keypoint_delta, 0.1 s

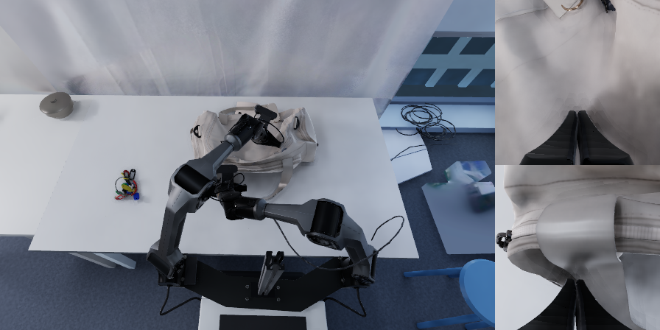R -109 845 424, -29 69 67, 95 25 16, 0. L 56 818 595, 24 87 43, 85 2 -53, 0. Camera 945, -1 86 51, 100 1 0

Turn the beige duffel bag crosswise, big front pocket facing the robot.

R502501502504500502504500502 L502506493496506489496507489
